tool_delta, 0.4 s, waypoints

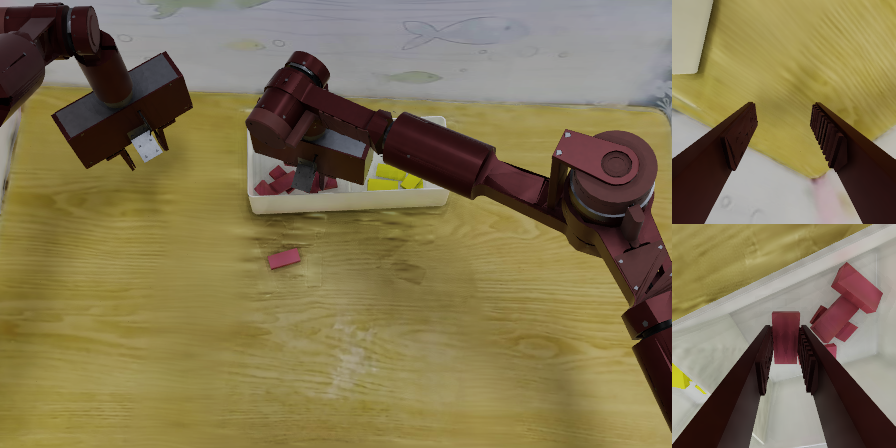R -31 1101 484, 1 100 -1, -95 1 32, 19. L -269 1032 495, -1 100 0, -82 0 -57, 45. Camera 1143, 0 94 35, 100 0 0

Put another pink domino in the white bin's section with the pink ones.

R500501501500500500513 L500500500500500500499
